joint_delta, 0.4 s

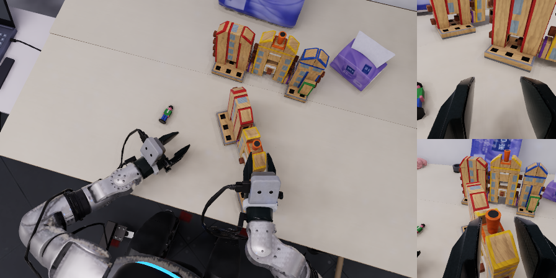R joints -35 -36 13 -49 89 54 -63, 316 -51 225, 91 35 -22, 36 -93 1, 30. L joints -3 55 -35 -11 -47 -11 6, 316 142 68, 89 -41 -21, -42 -91 3, 42. Camera 137 -22 857, 26 12 -96, 43 -90 0

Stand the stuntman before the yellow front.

R602367324419679490538501 L500518537512442547564501
